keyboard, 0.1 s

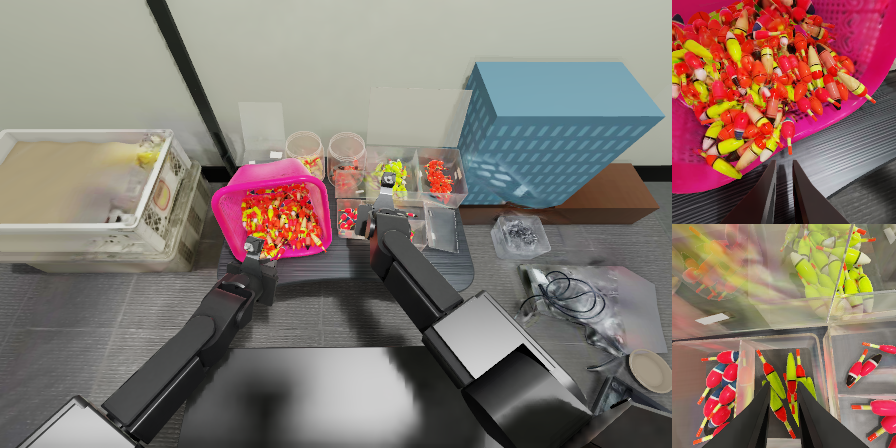R 93 612 370, -2 77 63, 99 11 -10, 20. L -142 613 250, 25 62 74, 95 1 -32, 12. Base. Camera 656, 0 87 50, 100 0 0

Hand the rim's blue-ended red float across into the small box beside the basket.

L> d1 f2 w1
